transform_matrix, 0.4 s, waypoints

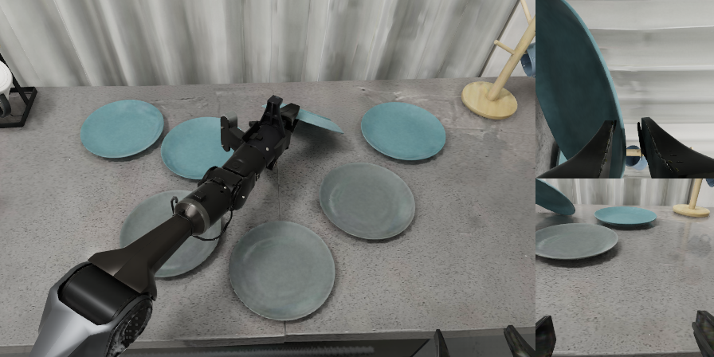R 179 -305 75, 98 -4 -19, -4 -100 4, 98. L 586 -69 131, 84 -53 -8, 7 -4 100, 14. Camera 13 -5 657, 62 -2 -78, -3 -100 0
right matrix: 0.188 -0.037 0.982 0.179 0.036 -0.998 -0.045 -0.305 0.982 0.044 -0.186 0.075; gripper: 0.098
left matrix: 0.535 0.070 0.842 0.586 0.845 -0.041 -0.533 -0.069 -0.002 0.997 -0.081 0.131; gripper: 0.014

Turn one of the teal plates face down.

left matrix: 0.532 0.273 0.802 0.572 0.847 -0.168 -0.504 -0.060 -0.003 0.947 -0.321 0.091; gripper: 0.090
